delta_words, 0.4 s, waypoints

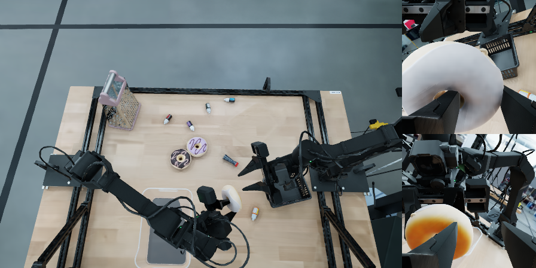R 127 777 198, -94 0 -35, -31 -50 81, 40. L 98 840 138, 80 34 50, 30 51 -81, 32. Camera 1034, 0 91 41, 100 0 0

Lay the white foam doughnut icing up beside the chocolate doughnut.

R up 55 near 1 ccw 1 open 1 L close 16
